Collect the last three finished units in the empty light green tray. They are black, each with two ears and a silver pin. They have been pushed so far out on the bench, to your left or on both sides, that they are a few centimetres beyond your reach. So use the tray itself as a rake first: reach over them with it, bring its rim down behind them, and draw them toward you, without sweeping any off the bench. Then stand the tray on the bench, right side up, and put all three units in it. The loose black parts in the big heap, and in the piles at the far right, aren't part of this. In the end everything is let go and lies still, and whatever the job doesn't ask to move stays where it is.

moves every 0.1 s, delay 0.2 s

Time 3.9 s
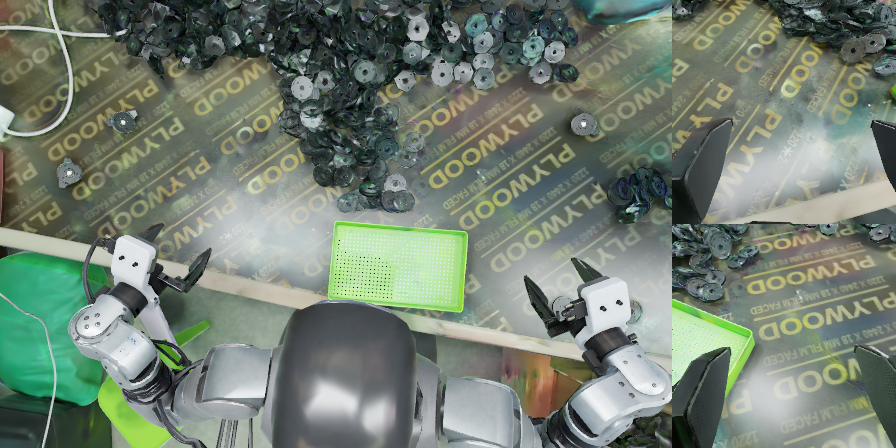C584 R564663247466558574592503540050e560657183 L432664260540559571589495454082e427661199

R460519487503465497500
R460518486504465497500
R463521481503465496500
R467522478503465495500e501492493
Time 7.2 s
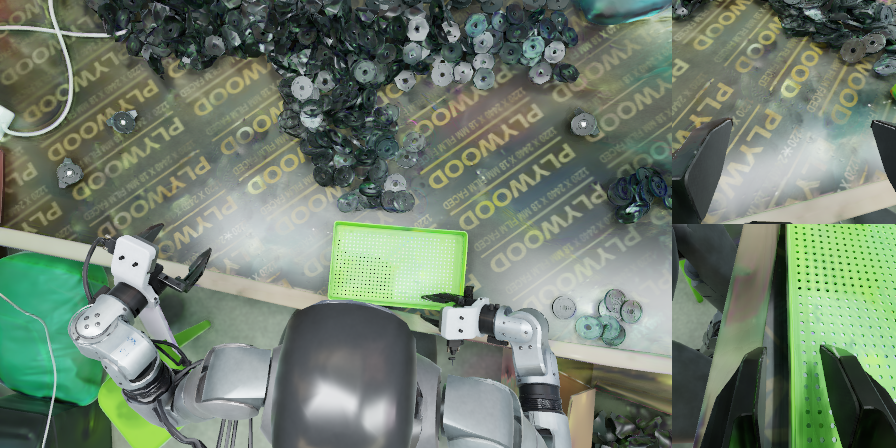C584 R526703230421560512508490599028e560657182 L432664260540559571589495454082e427661199

R500501500500500499472
R500502500500500499472
R500501500500500499486
R500501501
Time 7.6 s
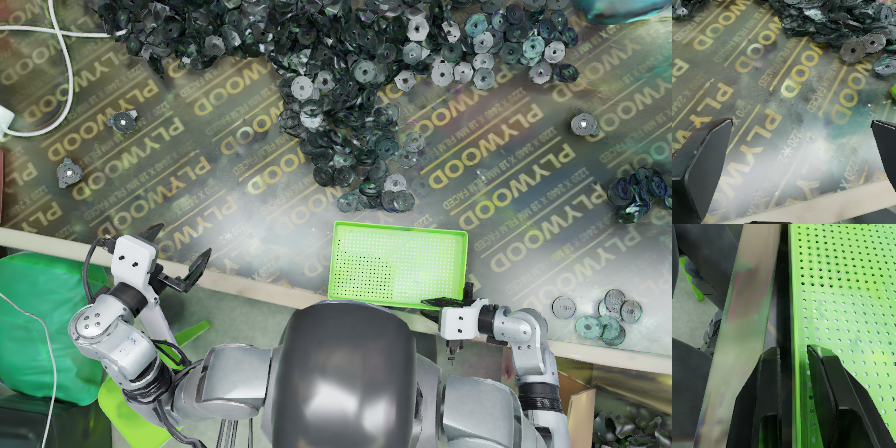C584 R526704230421560512508490599002e560657182 L432664260540559571589495454082e427661199

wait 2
R500495500
R500490500
R503476500
R505463501
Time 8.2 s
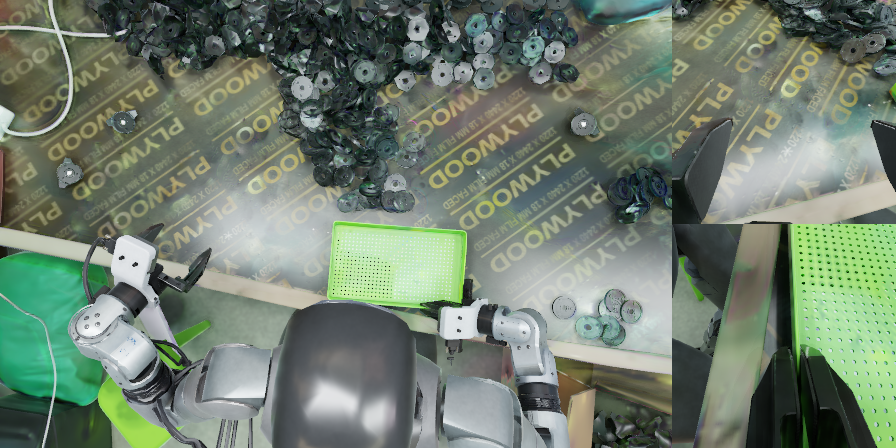C584 R526703230422562512508491599003e561656182 L432664260540559571589495454082e427661199

R512454501e518468494
R518452501e520462496
R517460502502501503498
R512469505503501503498
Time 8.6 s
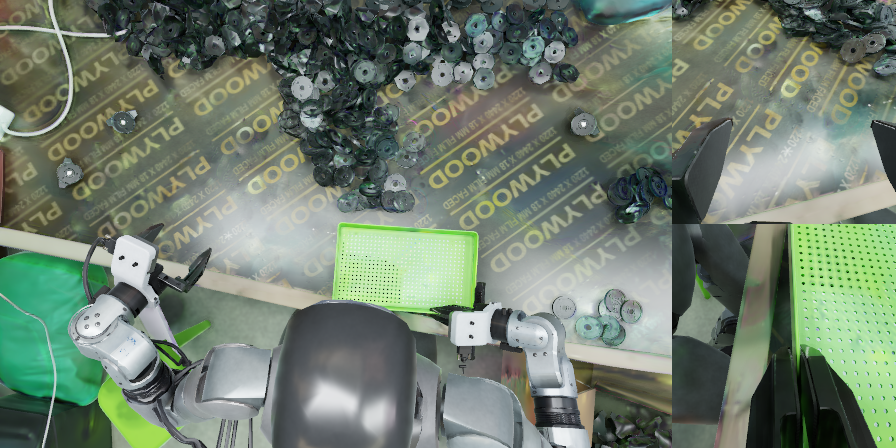C584 R531691228423563510506493600003e564648179 L432664260540559571589495454082e427661199

R506482504503501502498
R503490503
R501495502e503495501
R500496502
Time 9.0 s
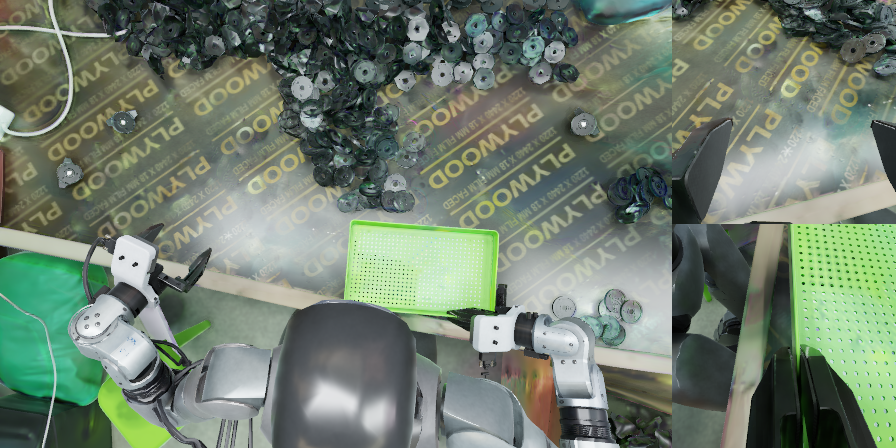C584 R534684229422562512508491599003e567642179 L432664260540559571589495454082e427661199

R500497502
R500498502
hold
hold
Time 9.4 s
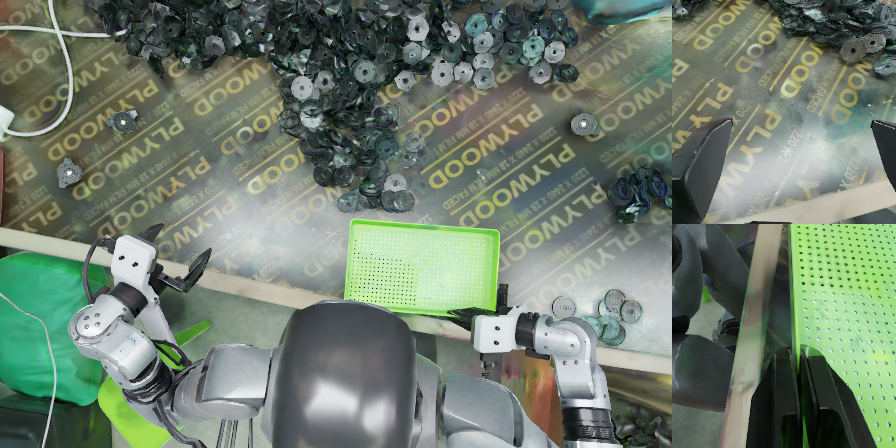C584 R534683229422561512508491599003e568641179 L432664260540559571589495454082e427661199

hold
hold
hold
hold
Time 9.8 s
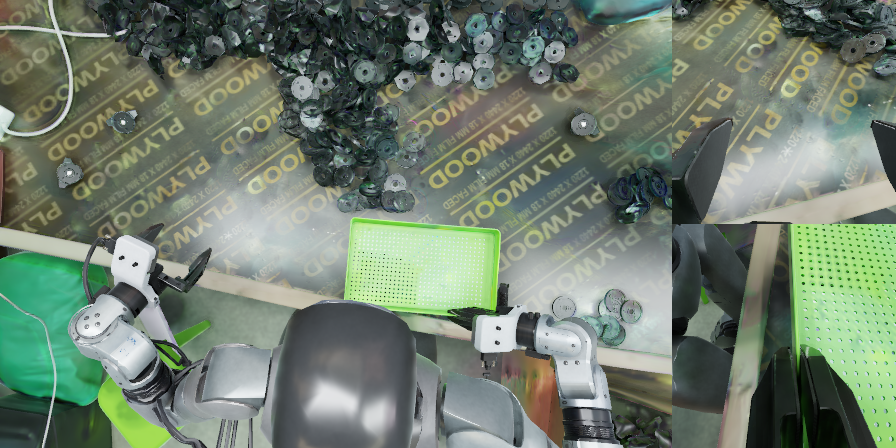C584 R534683229422561513508490599003e568641179 L432664260540559571589495454082e427661199

R503498506500502499498
R505496513500505498498
R513492530499512495498
R518487543499518493498
R527484556499524491498
R532483562499527490498
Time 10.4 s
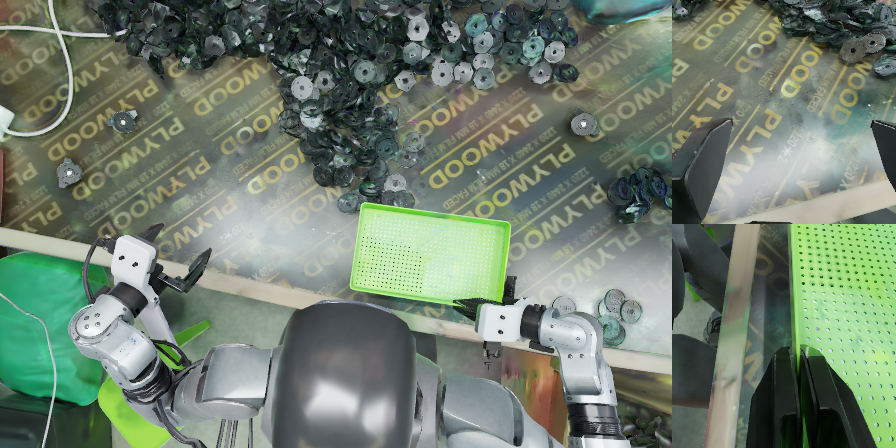C584 R538681238427565521519491598003e571639183 L432664260540559571589495454082e427661199

R540484566500528489498
R546485565500529489498
R554488562501527488498
R559490559501526488498
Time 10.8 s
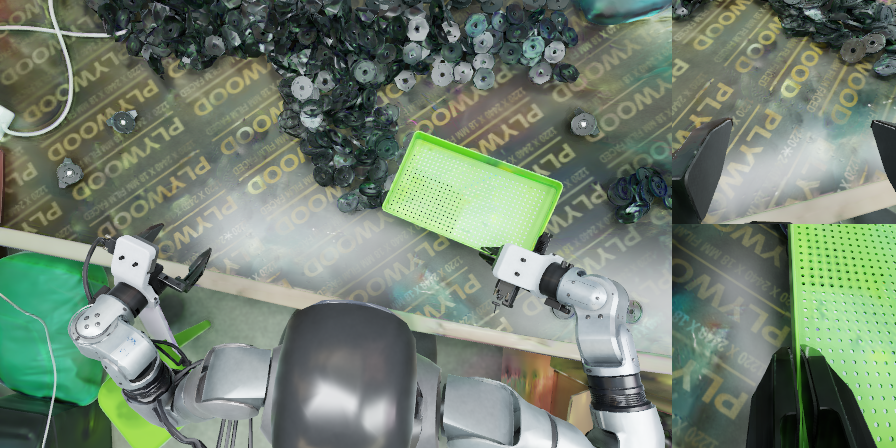C584 R551674261446573541546485588003e576635195 L432664260540559571589495454082e427661199

R565493553503522486498
R570495548504519484498
R573498539506512479498
R572497533508507476498
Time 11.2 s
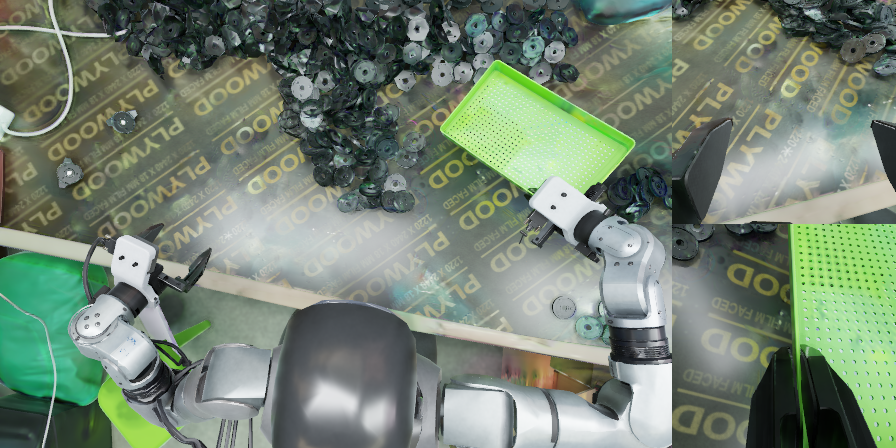C584 R569670281468577556563473573003e578633209 L432664260540559571589495454082e427661199

R567496523509502472498
R562491519511498470498
R551488513511493469498
R543486510511491469498
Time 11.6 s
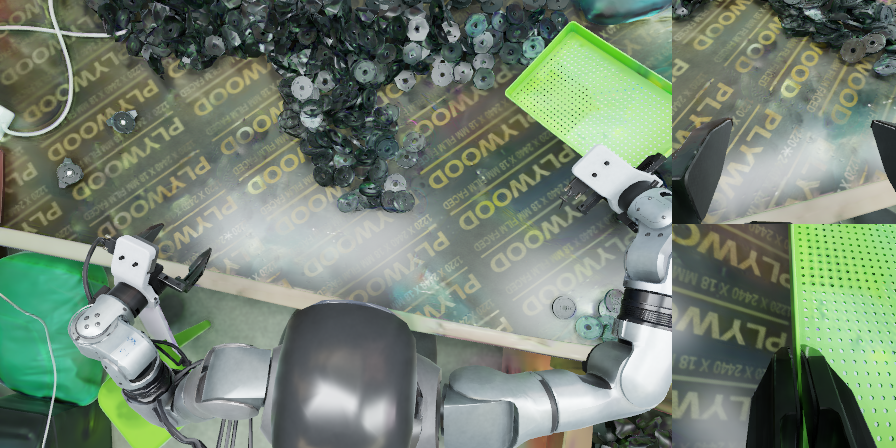C584 R592670291493576565554448566002e577634217 L432664260540559571589495454082e427661199

R534485505510489469498
R528484503510488469498
R522483501509488469498
R521483500509489469498
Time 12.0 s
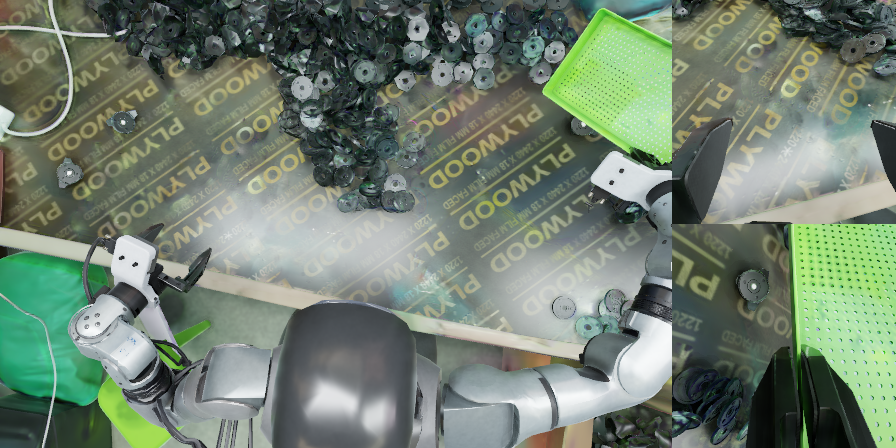C584 R604667293509567573523427564002e576634218 L432664260540559571589495454082e427661199

R517483499508489469498
R513483499507488470498
R511482498507489469498
R510481499507490468498
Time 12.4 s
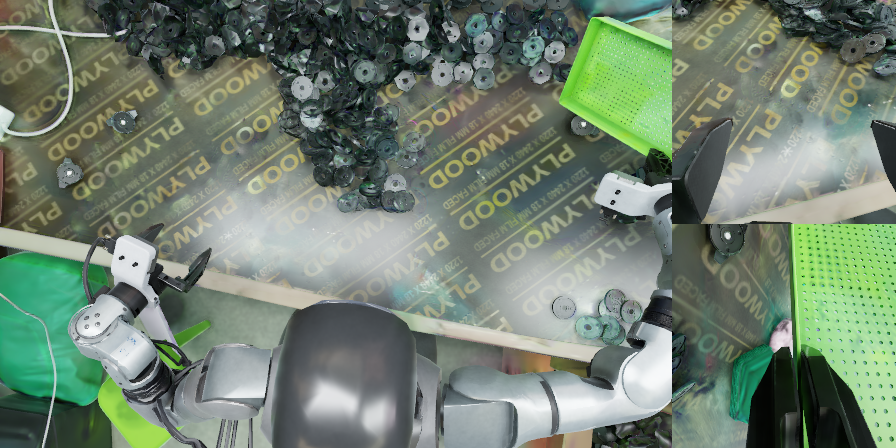C584 R610665291519557580487421560002e577632215 L432664260540559571589495454082e427661199

R508478498507491467498
R506475499508491467498
R505473499508492466498
R504470501508492466498
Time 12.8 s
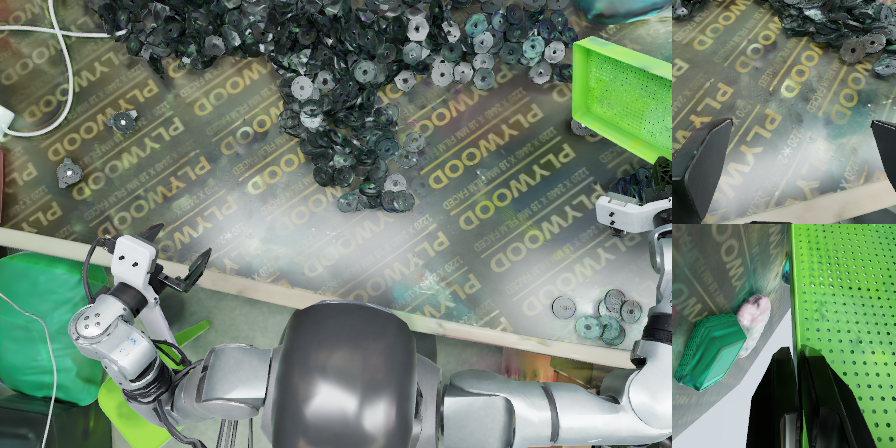C584 R612664287527547584453430554003e578629210 L432664260540559571589495454082e427661199

R503472501508492465498
R502474500508493465498e500502492
R500479499507494465498
R498482498507495464498
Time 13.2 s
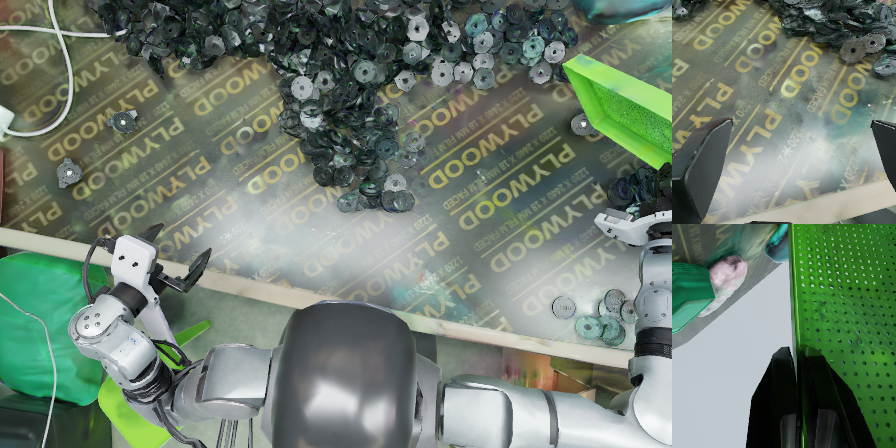C584 R612661285533533589426450546002e578628206 L432664260540559571589495454082e427661199

R498483498507495463498
R497489496505496463498
R498493498504496467498
R499495500504497470498
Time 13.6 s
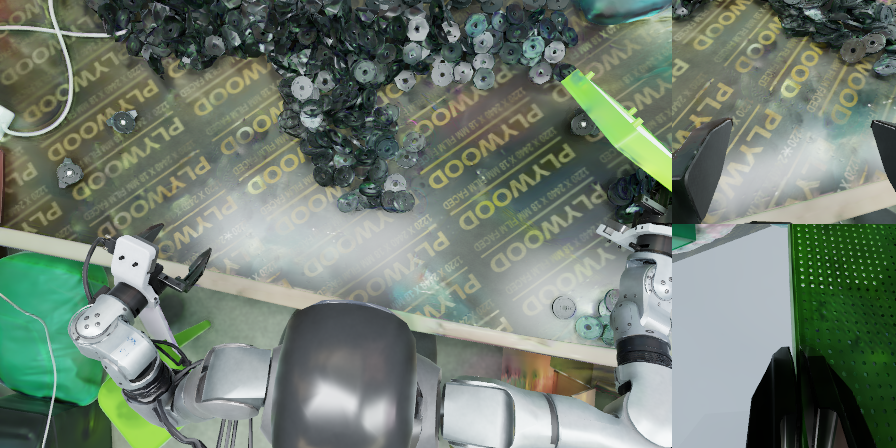C584 R611661283537517591410481540002e578632204 L432664260540559571589495454082e427661199

R502501506502497478498
R504506510500498485498
R507509513498499492498
R508511513497499495498
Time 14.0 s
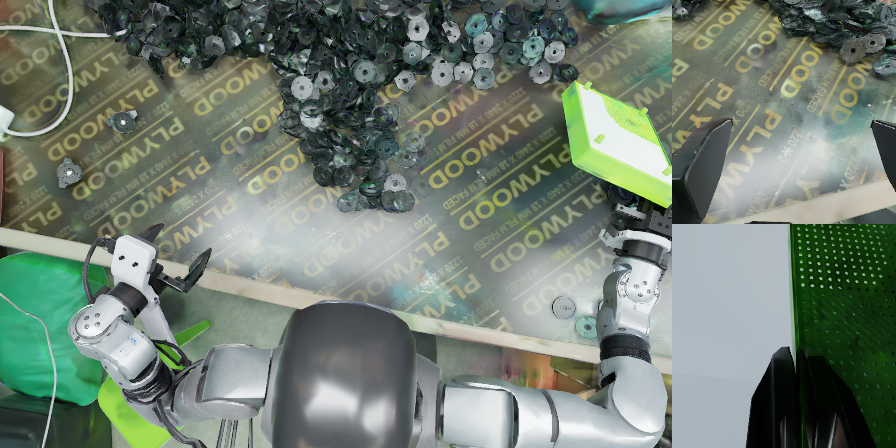C584 R611664284536507593407502536002e577640206 L432664260540559571589495454082e427661199

R507507510498500497498
R506503508499500497498
R504496505500500496498
R502493504501500496498
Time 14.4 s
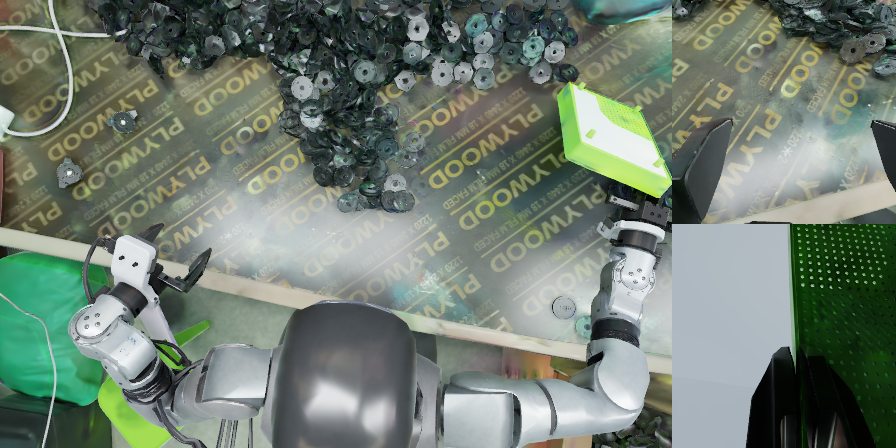C584 R613670287536511593407504536002e575644210 L432664260540559571589495454082e427661199

R501491503502499497498
R502489503503500497498
R502489503503500497498
R501489504503500497498
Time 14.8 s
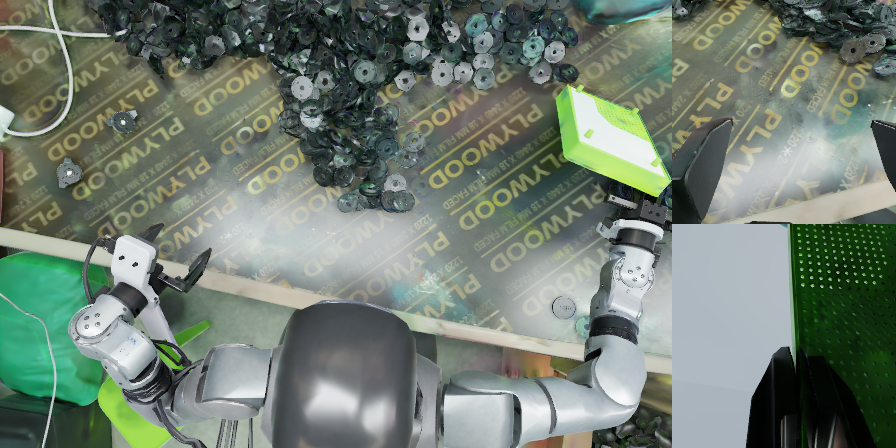C584 R613671287536512593407505535003e575645210 L432664260540559571589495454082e427661199

R501490503502500497498
R501493502
R501496501
R501497500
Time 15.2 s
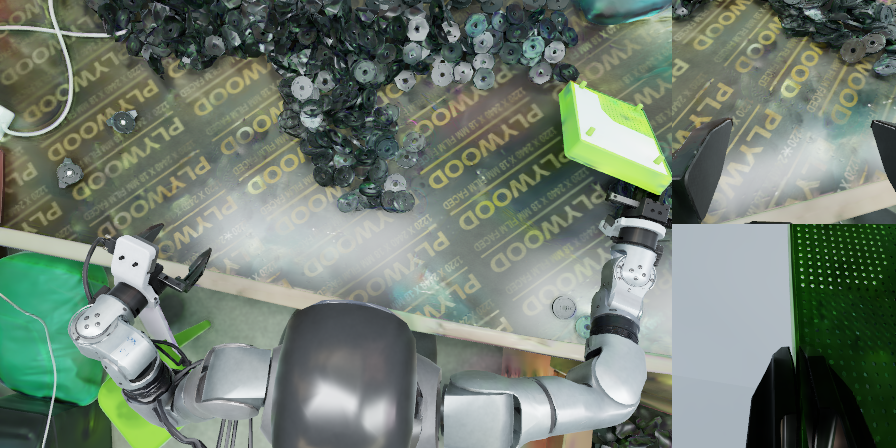C584 R613669288536510593407507535003e575645211 L432664260540559571589495454082e427661199

R500498500
hold
hold
hold
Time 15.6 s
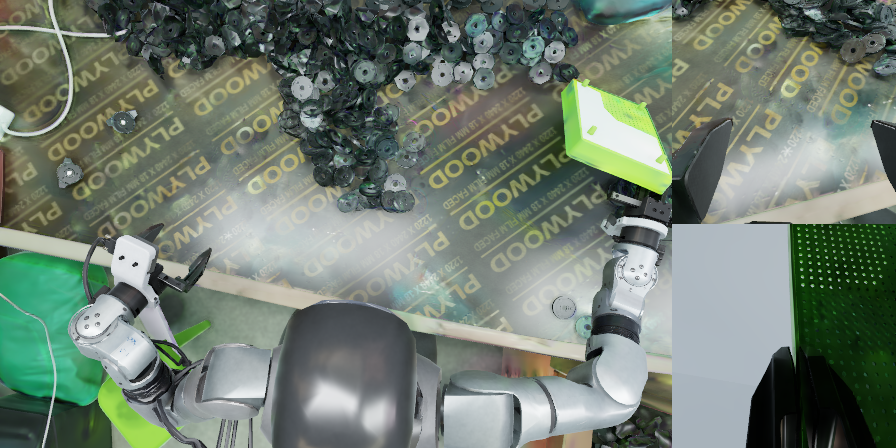C584 R613668288536509593407507535003e575645211 L432664260540559571589495454082e427661199

hold
R501506502498500501498
R502510504497500501498
R503517506496500502498
R503524505494500502498
R501521501495499502498
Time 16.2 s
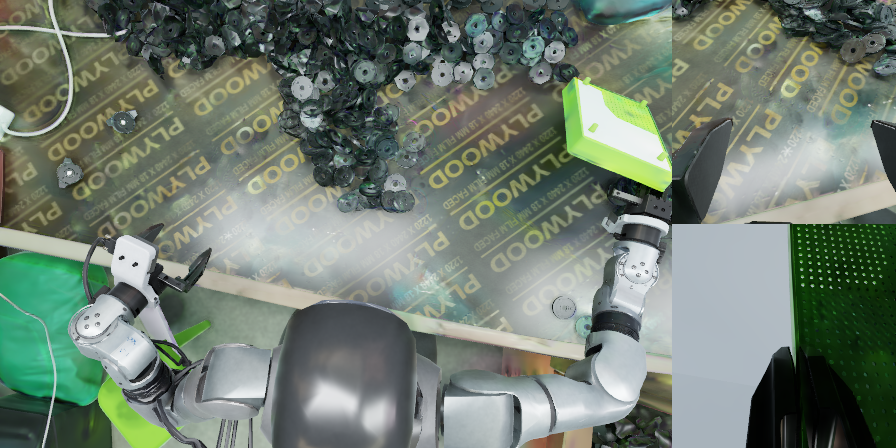C584 R614670290536510593407507536003e574646212 L432664260540559571589495454082e427661199

R499516497497499501498
R493509488
R488505480498498501498e508485482
R483500474499497501498e510478476
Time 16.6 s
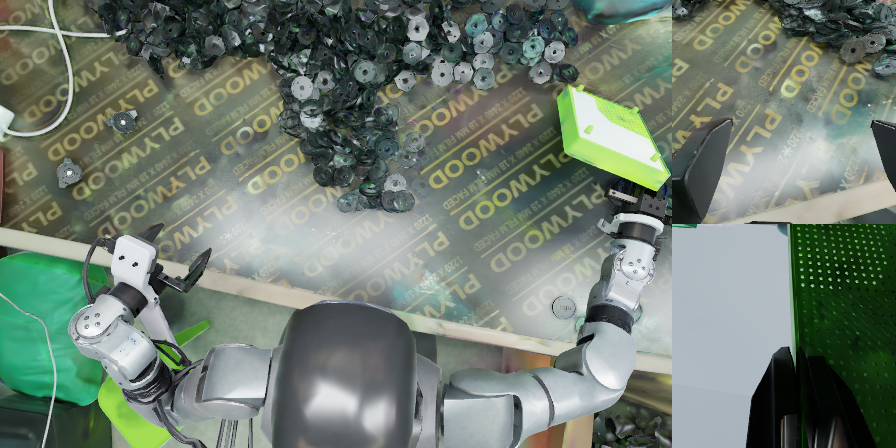C584 R614675288536514592407508535003e574647213 L432664260540559571589495454082e427661199

R479502471499497503498
R479504467499497504498
R479501468499497503498
R480500467500497503498
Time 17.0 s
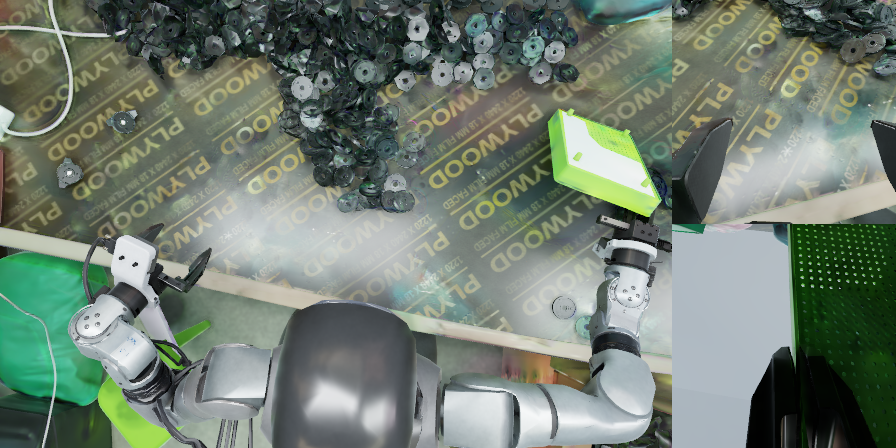C584 R609675277533517593406509532003e576640205 L432664260540559571589495454082e427661199

R480499466500496503498
R481499465500496503498
R482498466500497502498
R486498474500497502498
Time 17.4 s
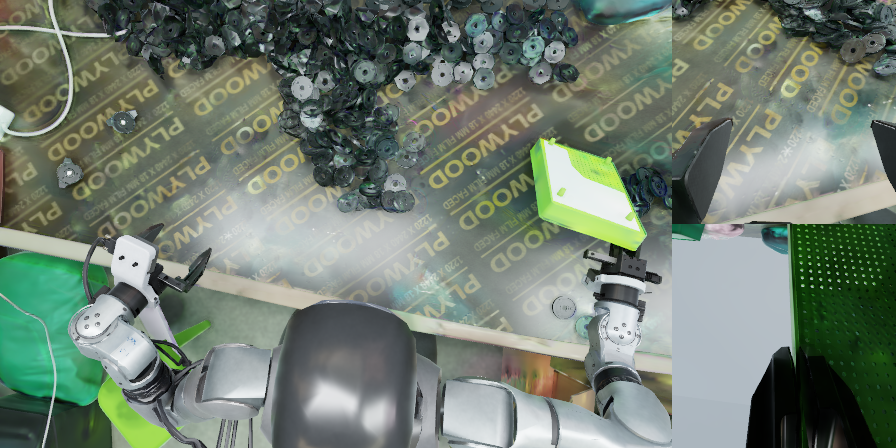C584 R603674264529519594404508527003e577633198 L432664260540559571589495454082e427661199

R490499481
R498499498
R505499511
R511489521499501501498
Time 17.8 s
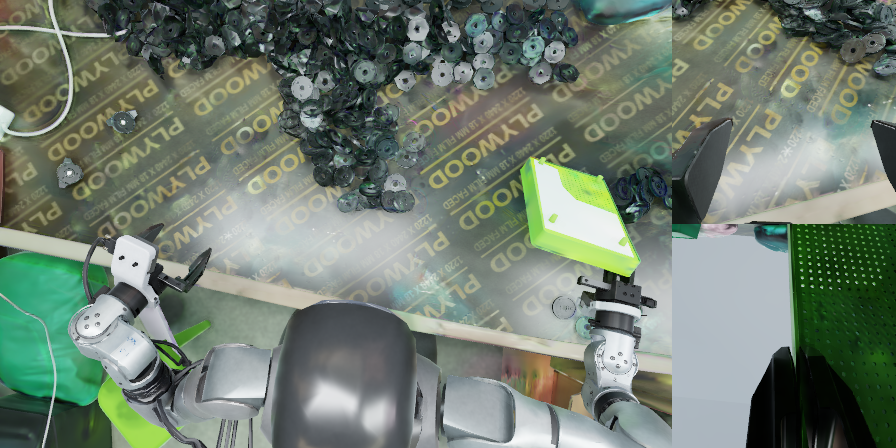C584 R599672259526518595403507525003e577629197 L432664260540559571589495454082e427661199

R516479524500502500498
R518468527502502500498
R518463529504502501498
R517470524504502501498
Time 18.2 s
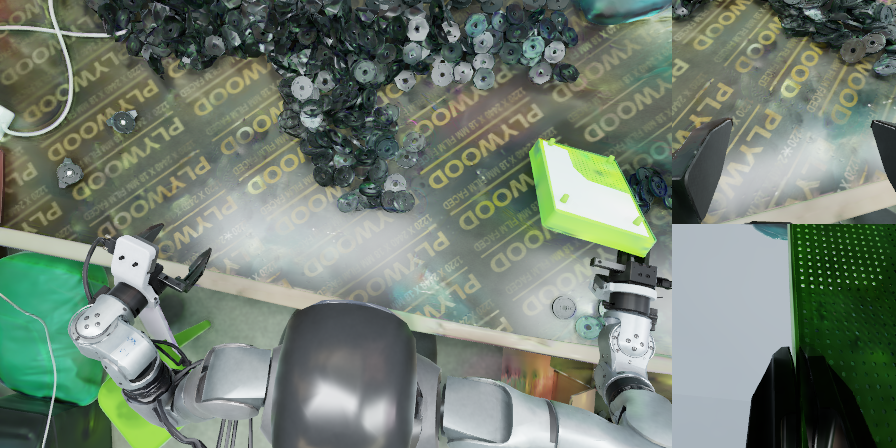C584 R603664268524516596403508523003e577626200 L432664260540559571589495454082e427661199

R516479518504502500498
R512491508
R508499501
R505504497
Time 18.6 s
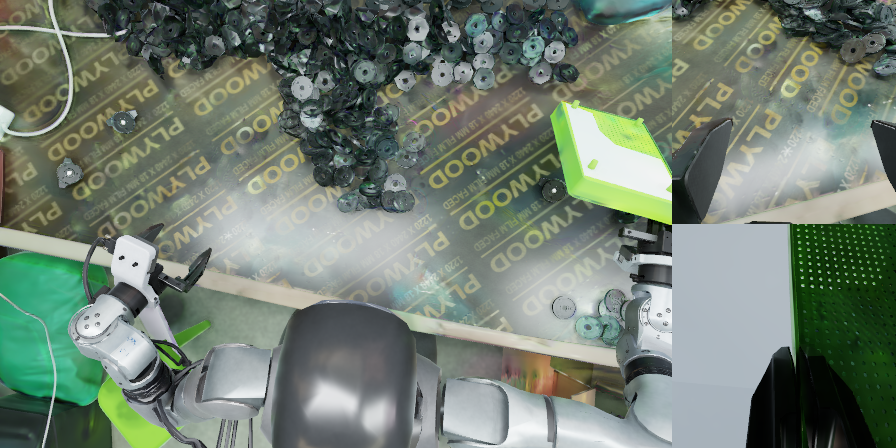C584 R607653277525510596403508524003e577623203 L432664260540559571589495454082e427661199

R504503498
R504503498
R503503498
R502502498
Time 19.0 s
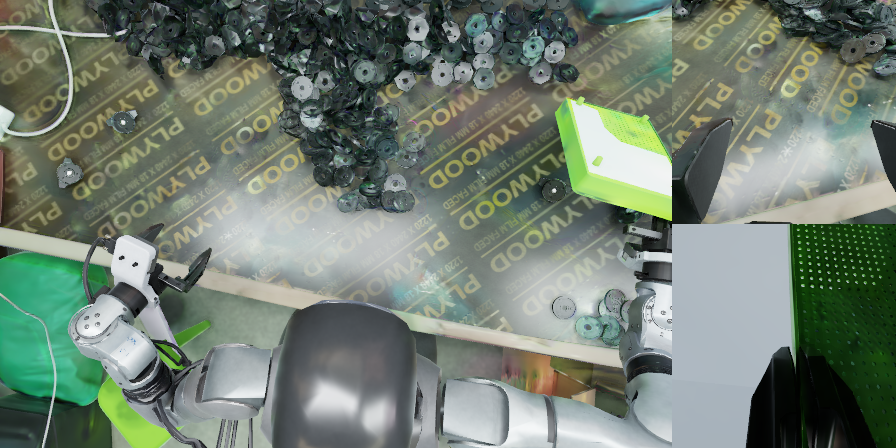C584 R608654277525510596403508525003e577623203 L432664260540559571589495454082e427661199

R502501499
R501501499
hold
hold
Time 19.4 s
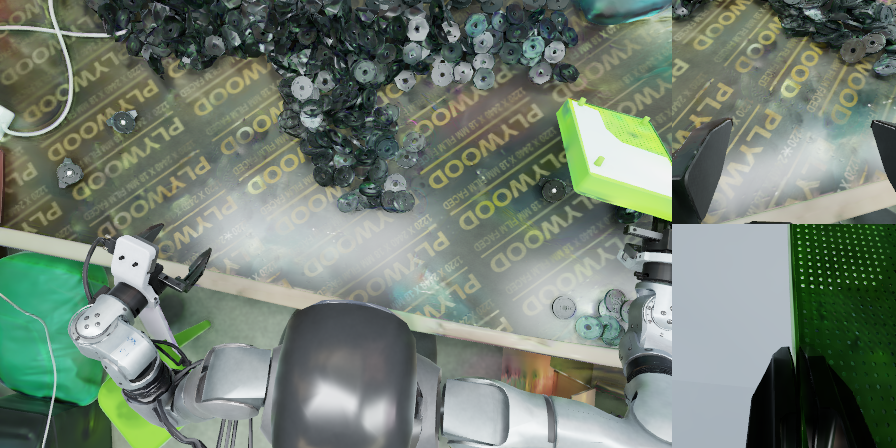C584 R608654276526510596404508525003e577623203 L432664260540559571589495454082e427661199

hold
R497501504500499503498
R493502509500498506498
R483504522501494513498
R474504532501492518498
R465505539501489524498
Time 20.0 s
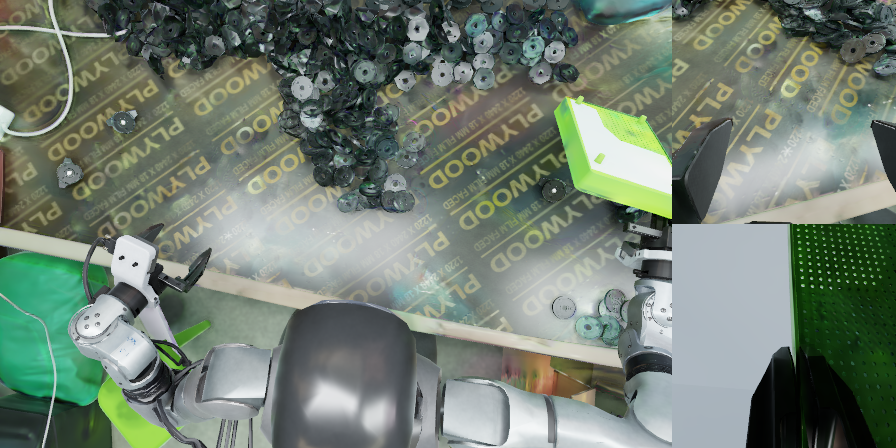C584 R606655279524511597403501524003e577625204 L432664260540559571589495454082e427661199

R459507542499488527498
R452508541498487529498
R451507537497487528498
R448508531495487528498
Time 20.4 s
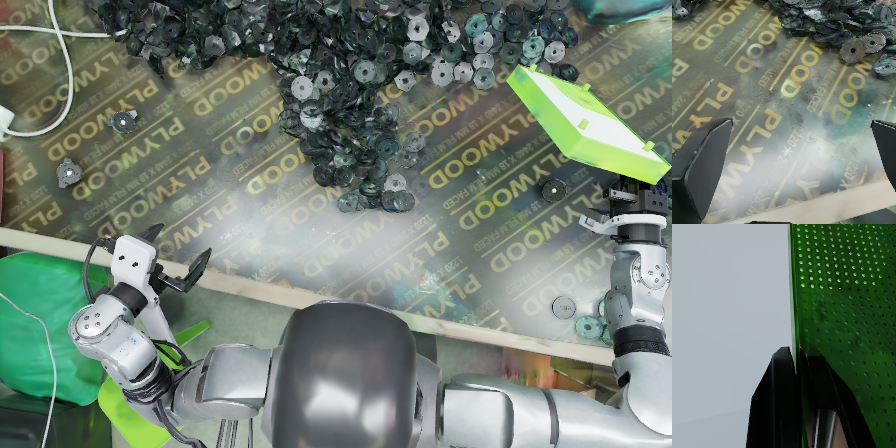C584 R593657294506514599405469511002e578631209 L432664260540559571589495454082e427661199

R446509528495487529498
R443512522493488529498
R441513518492488528498
R440513512491488527498
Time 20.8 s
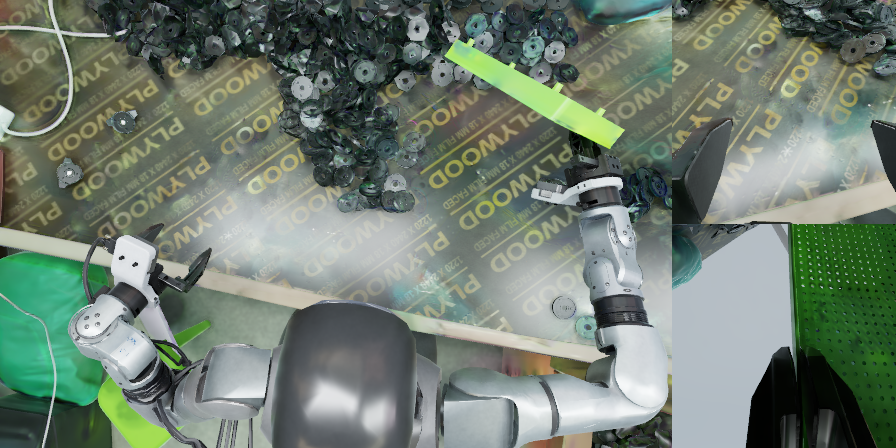C584 R574661305487519597422438501003e576637215 L432664260540559571589495454082e427661199

R437513509491487528498
R438512503490488528498
R437510498489488528498
R439507492488488526498
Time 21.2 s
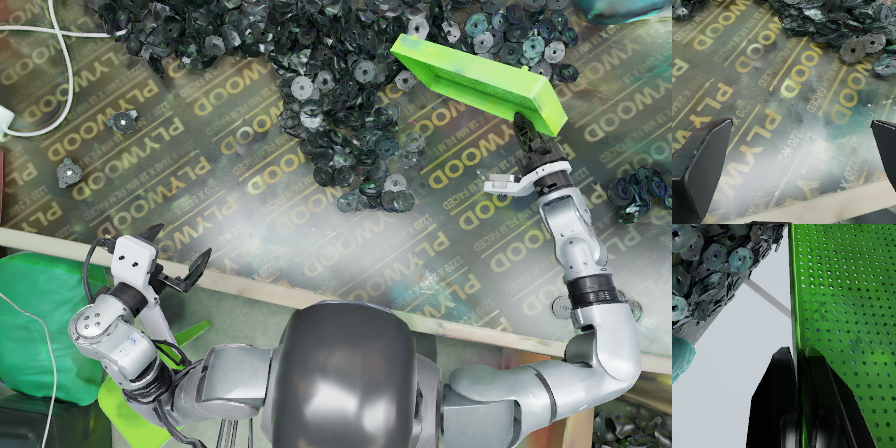C584 R555668308468524592446416503003e573644220 L432664260540559571589495454082e427661199

R436503488488487527498
R438501482486488526498
R440501477485488526498
R444502471483488525498e493517494
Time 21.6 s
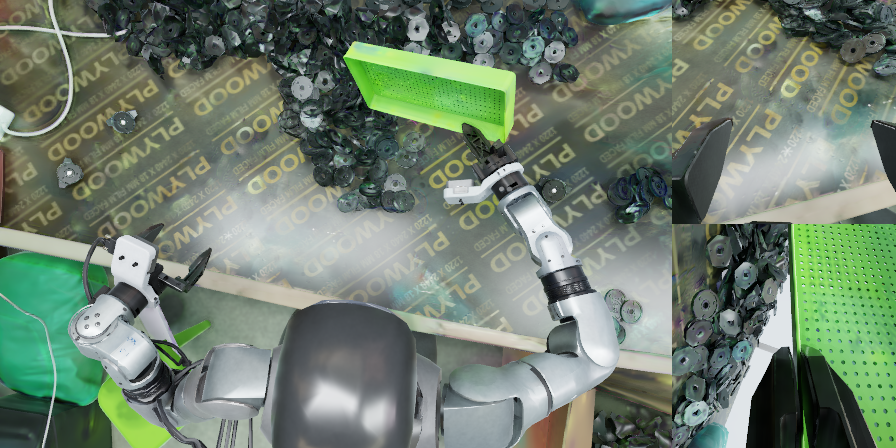C584 R536674305452527583474405516003e571649222 L432664260540559571589495454082e427661199

R447501468483488524498e492517492
R452498464483489523498
R455495461482489522498
R458496454480489522498
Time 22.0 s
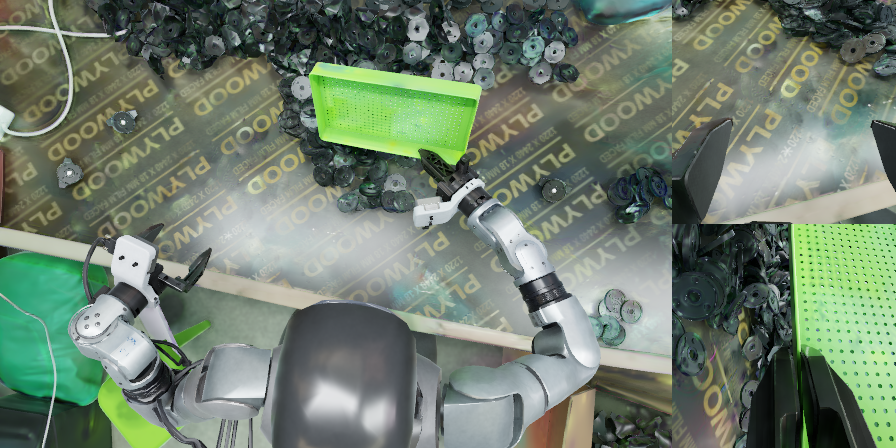C584 R520679294437531571498408538003e569654219 L432664260540559571589495454082e427661199

R461496450479489521498
R466495445477489520498
R472492443477489519498
R478489440476489518498
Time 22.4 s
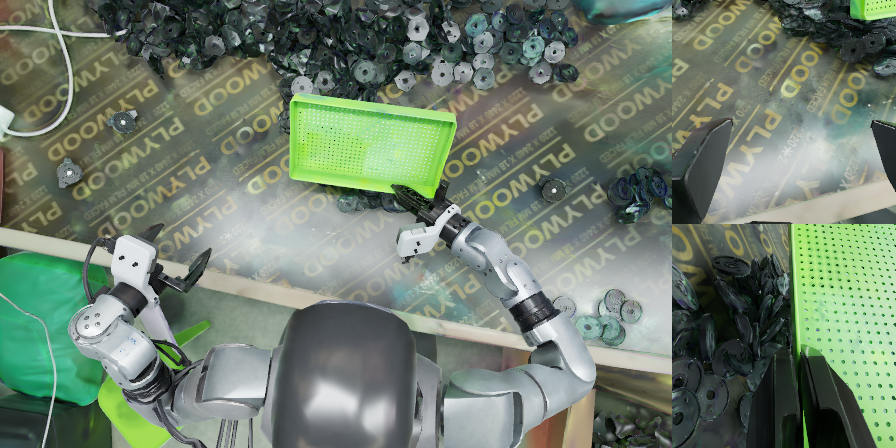C584 R510682277424533556513424564003e569656212 L432664260540559571589495454082e427661199

R482486438475489517498
R488488436474489516498
R494491436474490515498e506483471
R500502439475491512498e503486472
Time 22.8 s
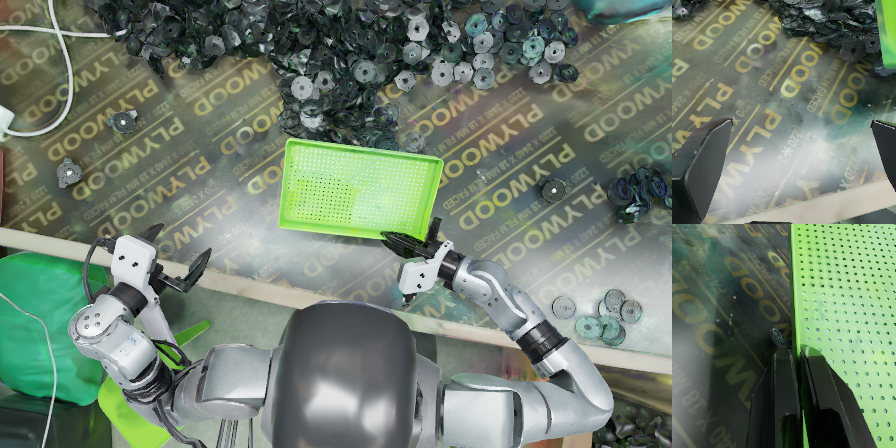C584 R507683256415537537517453587003e572651203 L432664260540559571589495454082e427661199

R504509442477492509498
R505518455482494500498
R503524464485497494498
R498523479491499487498
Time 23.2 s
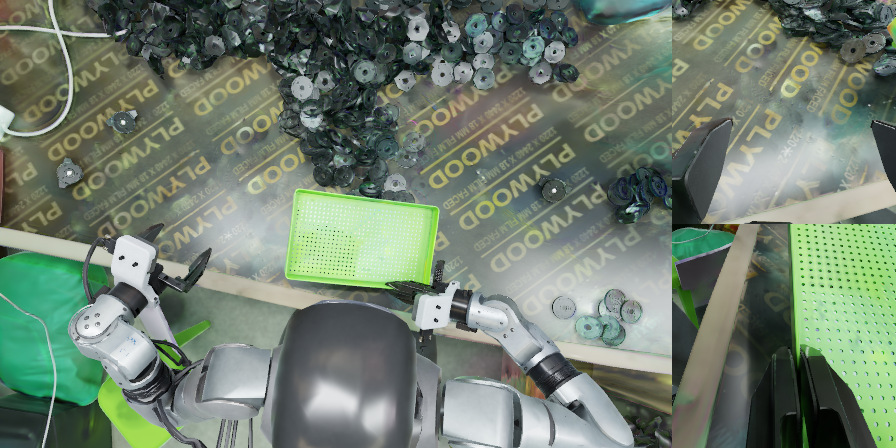C584 R510690236411541519513484598003e573646196 L432664260540559571589495454082e427661199

R495521486495500483498
R493512493498499487498
R493507495499499491498
R492500496500499497498
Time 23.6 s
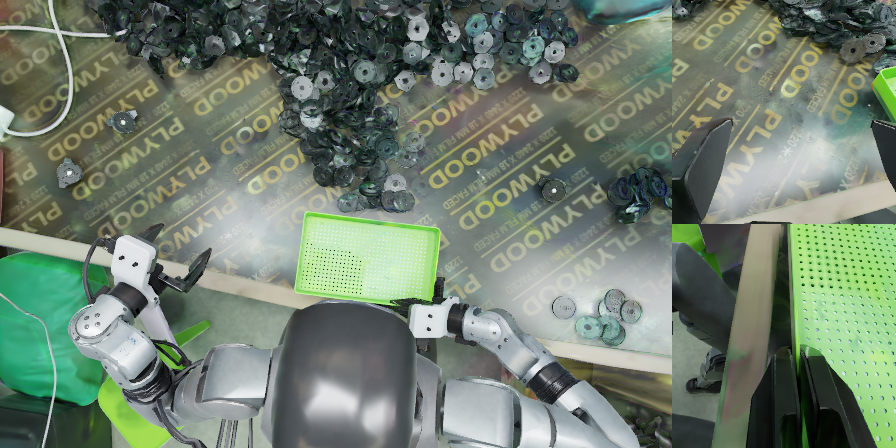C584 R512699232421560515512491599003e573645194 L432664260540559571589495454082e427661199

R491496495
R490493496501498503498
R490493496501498504498
R490493496501498504498
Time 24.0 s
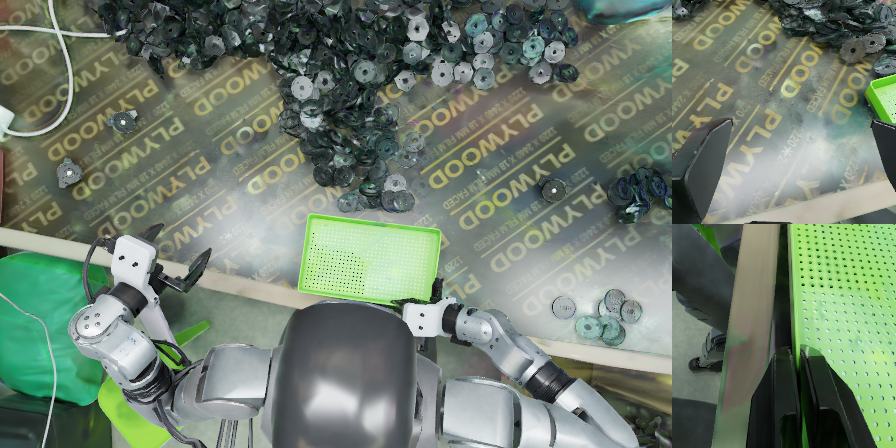C584 R512701232425564515513491599003e573645195 L432664260540559571589495454082e427661199

R490493496501498504498
R492494497501498503498
R495496498
R498498499
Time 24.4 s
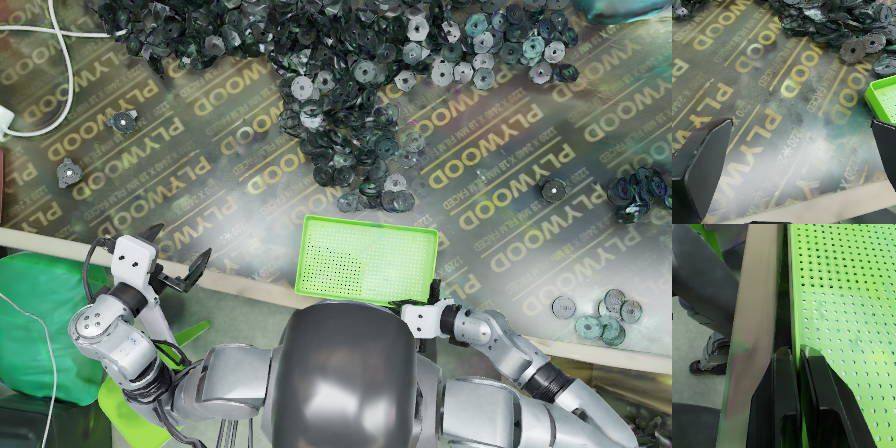C584 R511699231423562514511491599003e573646195 L432664260540559571589495454082e427661199

hold
hold
hold
hold
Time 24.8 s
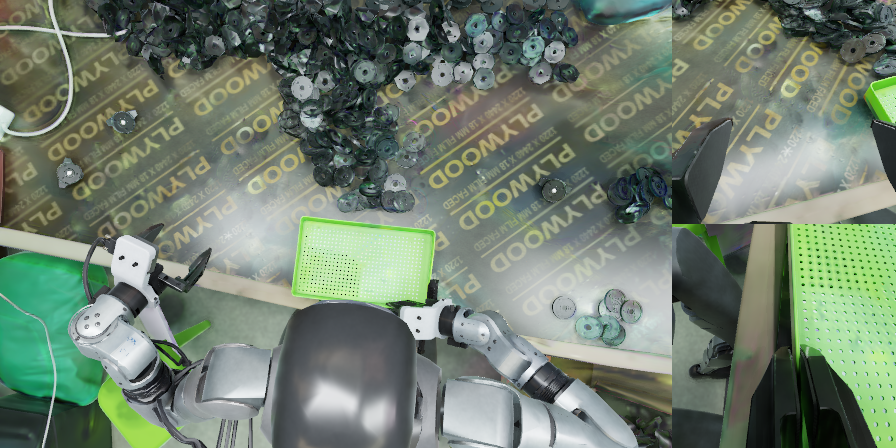C584 R510699231423562514511491599003e573646195 L432664260540559571589495454082e427661199

R500504500
R500508500
R501514500
R502518500501499499498
R502515499 Le498494493
R502510499 Le498492491
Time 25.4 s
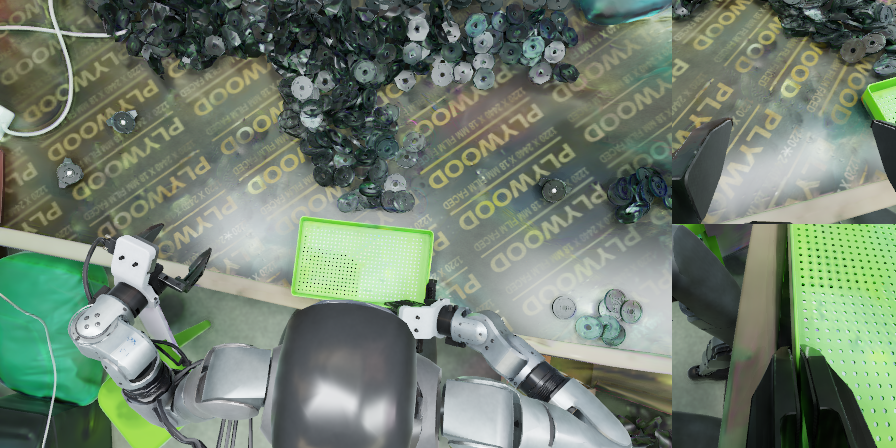C584 R510702231422561515511490599003e572648195 L432664260540559571589495454082e427661198

R503506499
R503505499 L500498501
R503504499499500498537
R503504499499501498537
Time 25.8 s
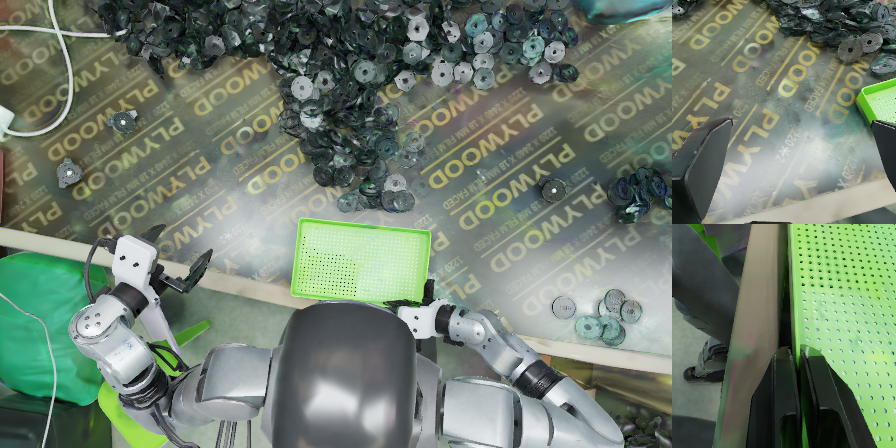C584 R509703231421560515510489599003e571649195 L432664260541558570588494454082e427660197

R503504500499501499526
R502503500499500499507
R501502500
hold
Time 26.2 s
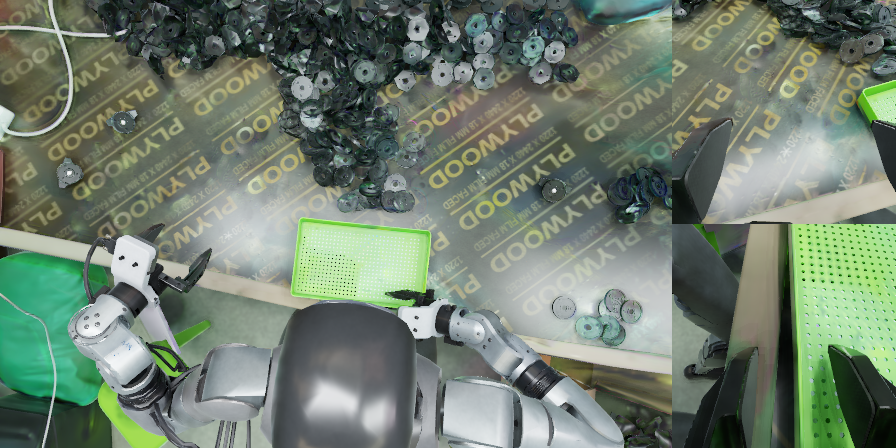C584 R510705231422561515511490599038e571650195 L432664260540558571589494454082e427660197

hold
hold
hold
R501493500500500504500
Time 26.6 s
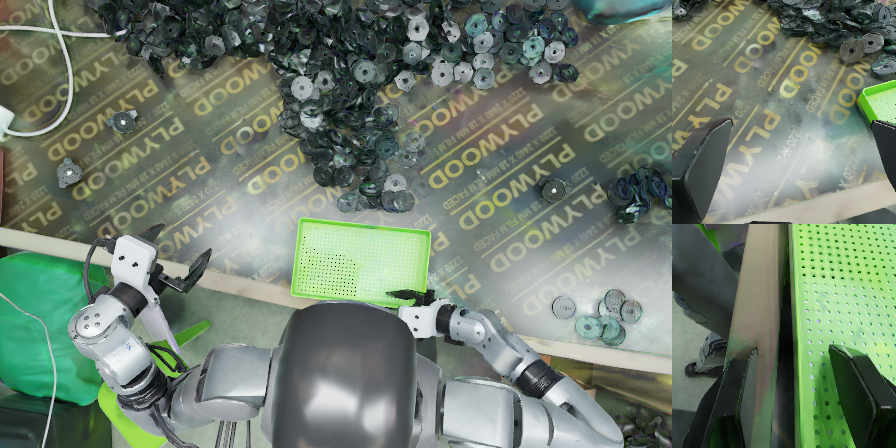C584 R510705231423561515510490599038e572649195 L432664260540558570589494454082e427659196

R502486499501499507500
R509474504501502512500
R516466507500504515500
R531470522498513512540 Le499494493
R543478535497521508540 Le498493493
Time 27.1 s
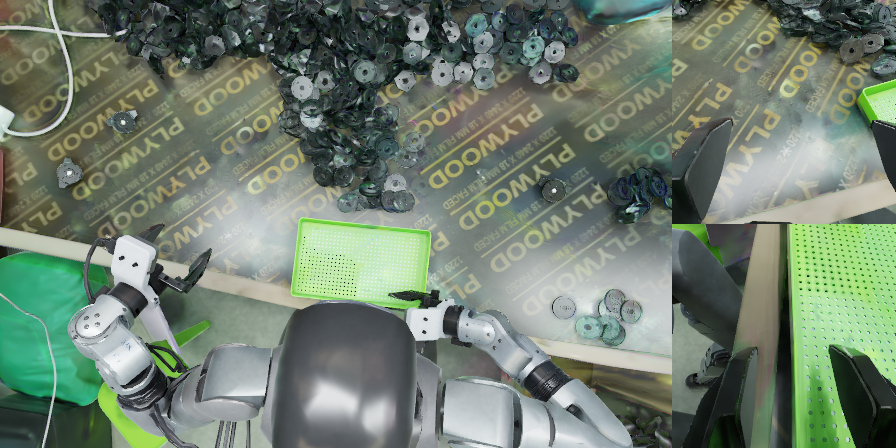C584 R513698231416553515512491599038e573645195 L432664260540558570589494454082e426659196

R555489547494529501528
R562495553493533497508
R568498556491536495500e502491502 L505502500500503500500
R572500556490538494500e501496503 L510504499500505501500
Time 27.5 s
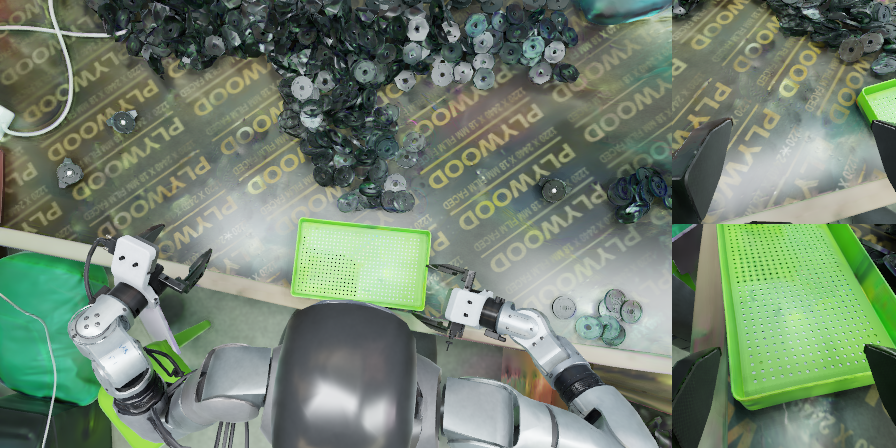C584 R529693243421551534539499592080e576638195 L432664260540558570588494454082e426658195

R572500553490538494500 L524508497501513502464
R570499549491536494500 L535511494501520503464
R569499544491537494500 L545515490501527503478e504495487
R569500540490537493500 L551517487502532504500e503493487
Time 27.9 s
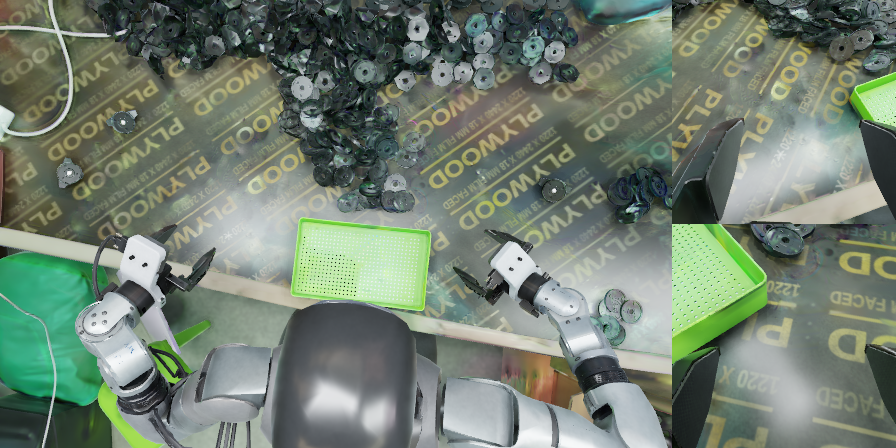C584 R552694260445562556574505567080e576636198 L439665259548558566582497443050e427658194

R569500537489537493500 L552518482503534503500
R570500535489537493500 L550517479504535502500
R563505527489534494500 L544518474504535502500
R556509521490530495500 L540518470504535502500e497487492
